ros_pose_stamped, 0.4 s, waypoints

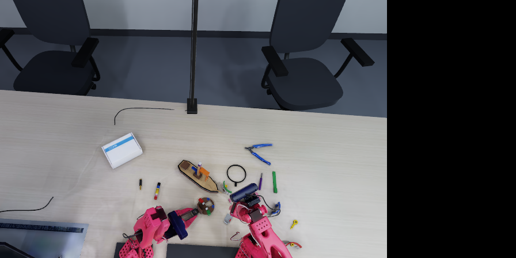R 120 -119 92, 33 17 -93, -29 -92 -27, 11. L 121 14 18, 50 -75 -43, -83 -56 0, 19. Camera -105 24 878, 57 0 -82, 4 -100 3
right_pose: {position: {x: 0.1197, y: -0.1188, z: 0.0917}, orientation: {x: -0.968, y: 0.167, z: -0.150, w: 0.116}}
right_gripper: {position: 0.0109}
left_pose: {position: {x: 0.1206, y: 0.0141, z: 0.0183}, orientation: {x: 0.746, y: -0.399, z: 0.471, w: 0.251}}
left_gripper: {position: 0.0193}

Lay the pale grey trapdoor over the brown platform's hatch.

right_pose: {position: {x: 0.1089, y: -0.1149, z: 0.0906}, orientation: {x: -0.944, y: 0.279, z: -0.119, w: 0.131}}
right_gripper: {position: 0.0096}
left_pose: {position: {x: 0.1197, y: 0.0150, z: 0.0167}, orientation: {x: 0.746, y: -0.398, z: 0.471, w: 0.252}}
left_gripper: {position: 0.0000}
